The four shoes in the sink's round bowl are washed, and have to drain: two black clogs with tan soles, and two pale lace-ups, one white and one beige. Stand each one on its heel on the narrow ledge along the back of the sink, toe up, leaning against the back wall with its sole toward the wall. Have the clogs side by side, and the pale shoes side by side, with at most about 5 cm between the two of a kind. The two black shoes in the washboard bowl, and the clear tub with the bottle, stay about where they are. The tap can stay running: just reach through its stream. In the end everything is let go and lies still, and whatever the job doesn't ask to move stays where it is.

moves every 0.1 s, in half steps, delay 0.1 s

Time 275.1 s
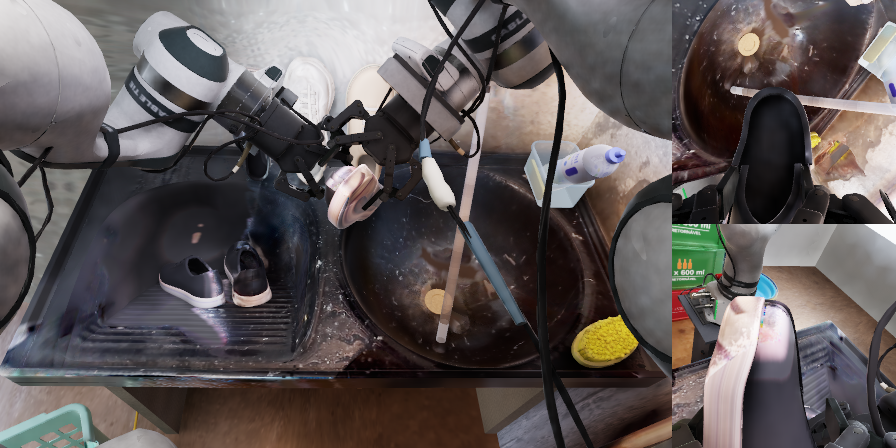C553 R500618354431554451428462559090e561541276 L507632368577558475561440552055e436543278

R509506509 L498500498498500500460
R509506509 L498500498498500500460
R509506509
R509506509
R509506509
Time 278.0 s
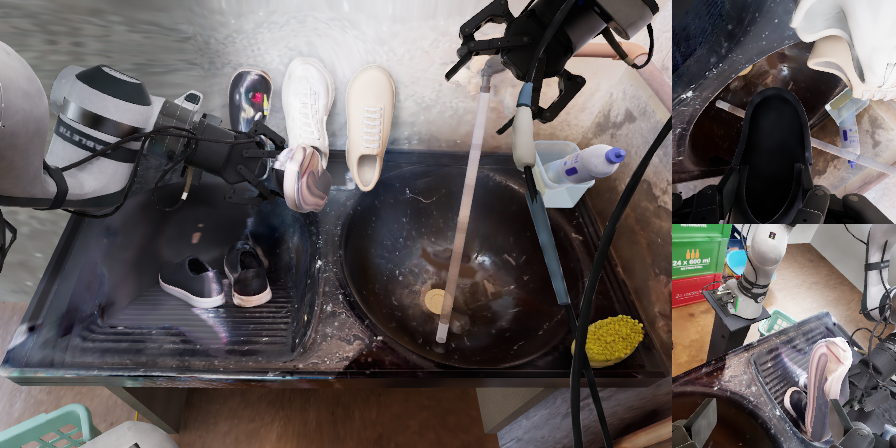C553 R539585359431562463432461562090e568540271 L483638377589547499530445578055e431542276

R504504492498490500500 L439520514496462502490
R504504496498492500500 L435520516494458504490
R504502498 L431522518492454505490
L422522523490446505490
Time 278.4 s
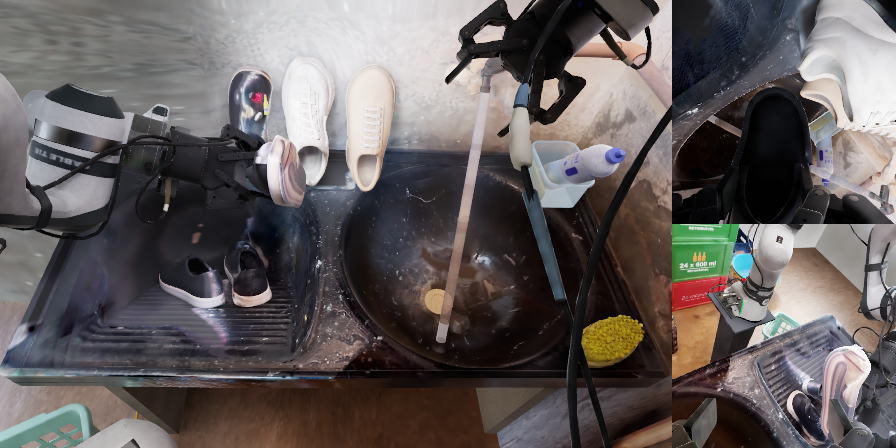C553 R540586358432562459429462559090e568540272 L473641380588545514513448584055e431541274

L416522523488442505490
L417522521486440507490
L419520519486440507490
L421520519486442507490
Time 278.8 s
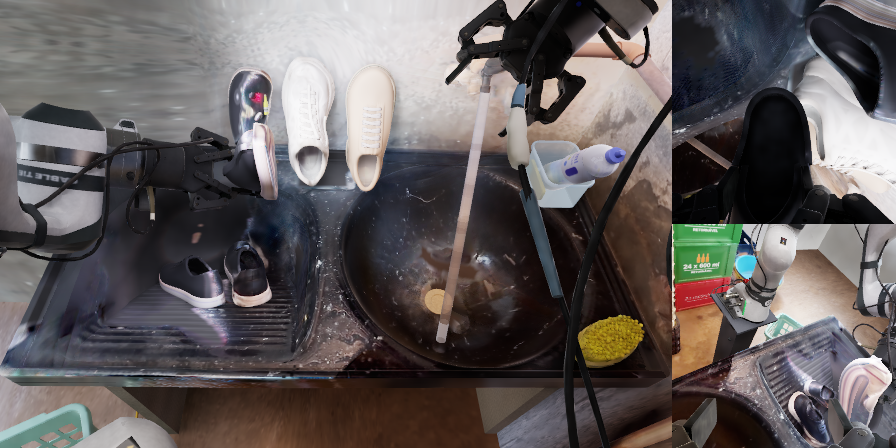C553 R540586358433562459429462559090e568541273 L461643386581547534490454588055e433540271

L423518517486442507490
L425518517484442507490
L425516515484440507490
L429516516484440507490
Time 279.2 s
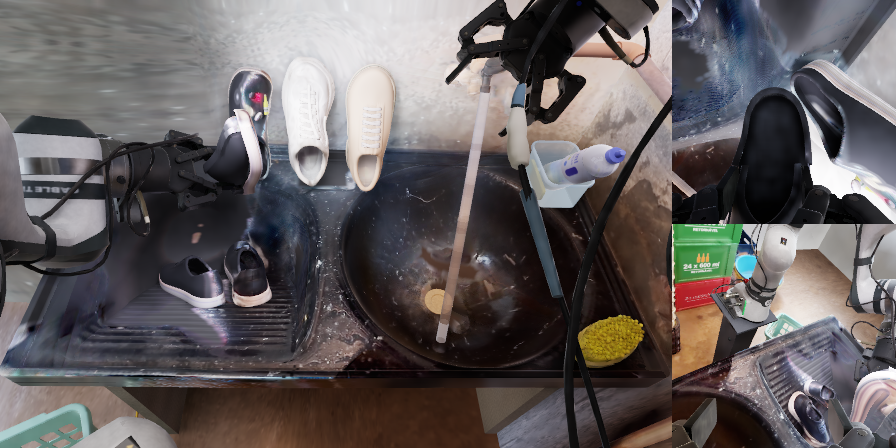C553 R540586358433562459429462559090e568541273 L450645391569551551466461585055e436540268

L433514514483442509490
L439514514481442509490
L441514512482442507490
L443512513482442507490
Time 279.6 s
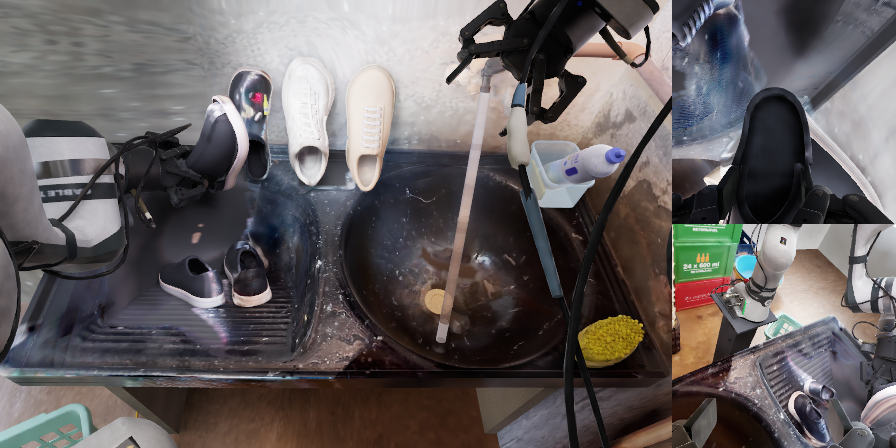C553 R540586358433562459429462559090e568541273 L440647396552556564443467575055e439539266

L445512513482442507490
L447510513484442505490
L449506517484442505490
L453504521484442503490
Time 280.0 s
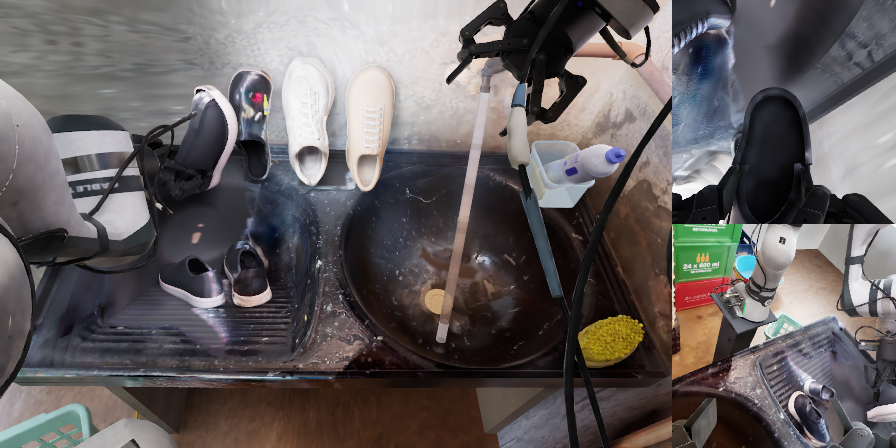C553 R540586358433562459429462559090e568541273 L433648399533562571424473559055e440539266

L454504523484444501490
L458508527486444499490
L460510530486444497490
L466512530486442493490
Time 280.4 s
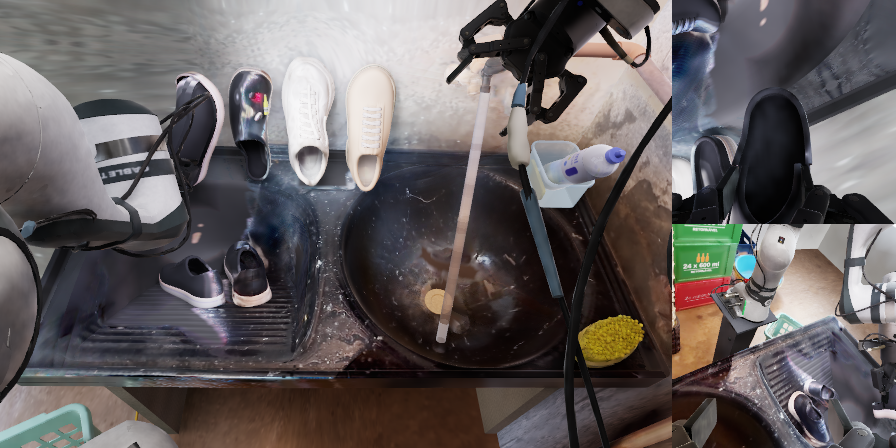C553 R540586358433562459429462559090e568540273 L427647402514567573410477538055e439540269

L474512532487442489490
L490508531493446484490
L498510528495458484490
L501510520499470490490
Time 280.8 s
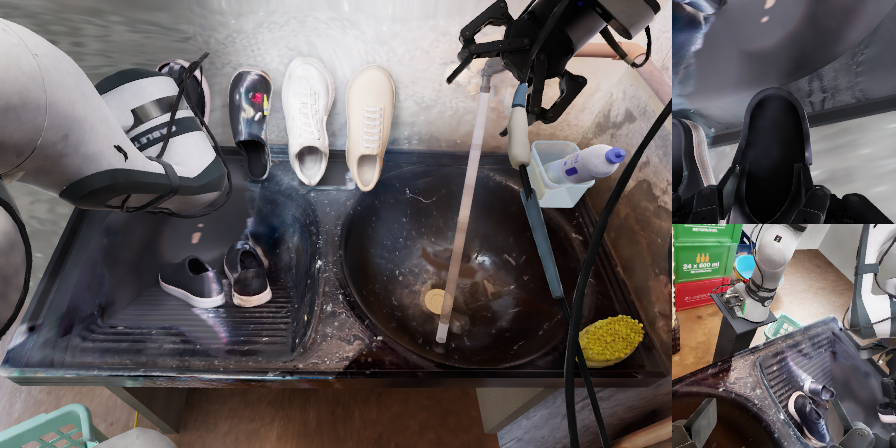C553 R540586358433562459429462559090e568540273 L426646408502567574401489513055e436542276

L499510512498480498490
L506510506500490500490
L512510503502496500490
L514510501502500498490
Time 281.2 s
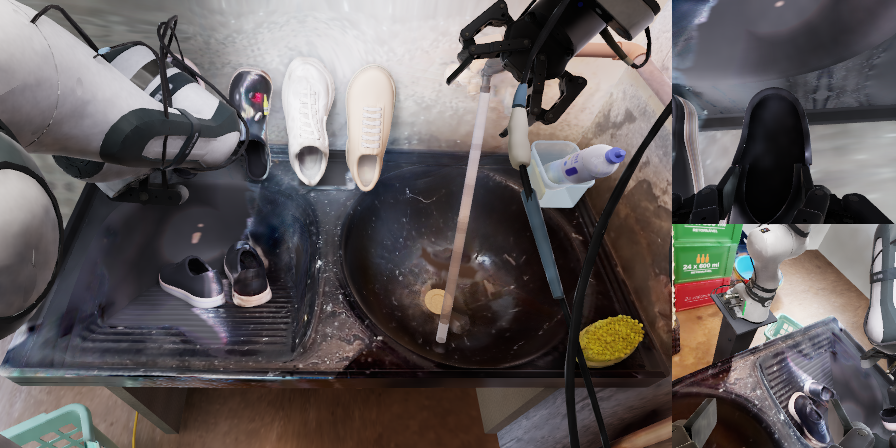C553 R540586358433562459429462559090e568540273 L427646411499565576400495503055e437543280

L514510499504500496490
L514510497504502496490
L516512495506502496490
L517514491504502498490
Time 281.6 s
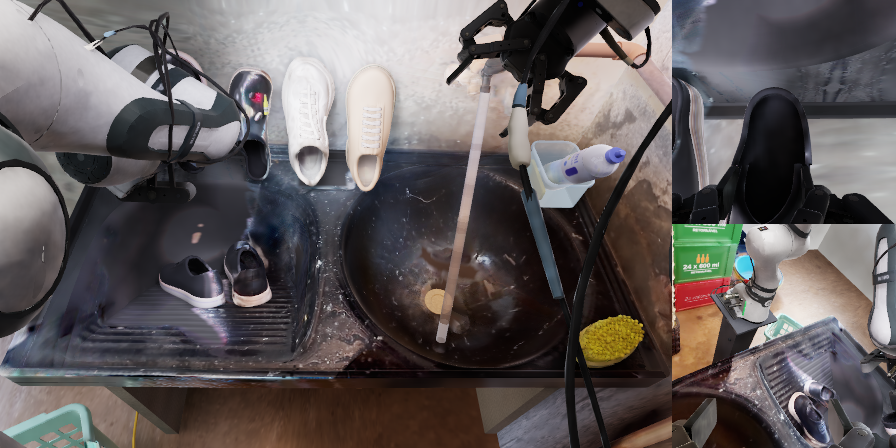C553 R540586358433562459429462559090e568540273 L429646414501561579400500502055e438543280

L513516485
L509514481
L505514480496504506490
L503514480496504506490
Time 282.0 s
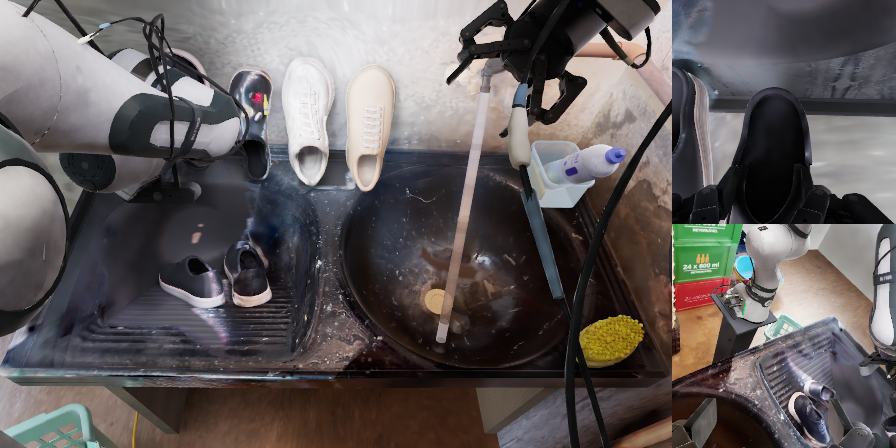C553 R540586358433562459429462559090e568540273 L430646414502559580400502501055e438543280

L503514480496504506490
L503514480496504506490
L503512480496504506490
L503506484
L501500490
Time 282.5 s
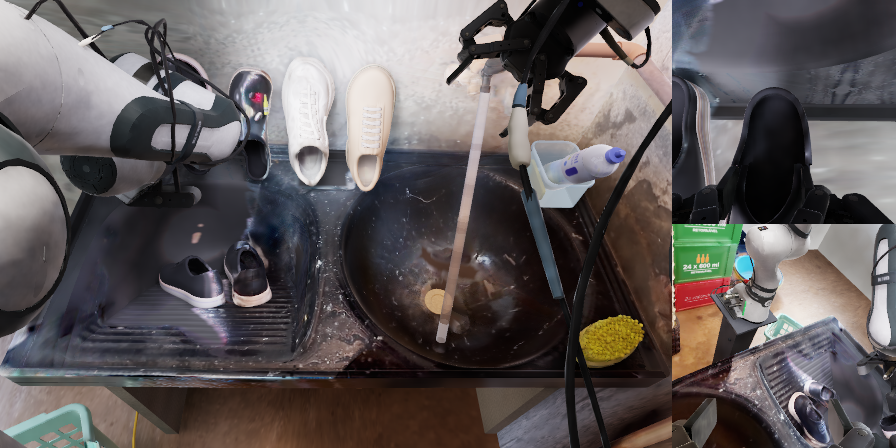C553 R540586358433562459429462559090e568540273 L430648413502561579400500503055e438543280

L498496494
L498494496
L498494496
L498494496
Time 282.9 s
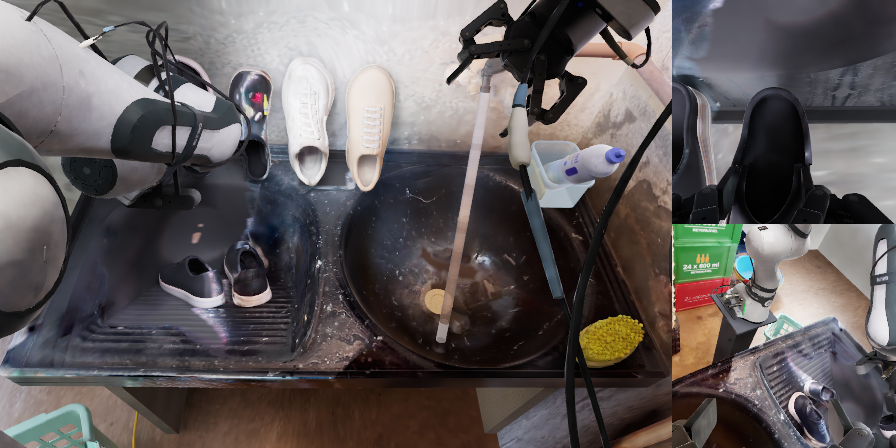C553 R540586358433562459429462559090e568540273 L430648412502561579400499503055e438543280

L500496496
hold
hold
hold
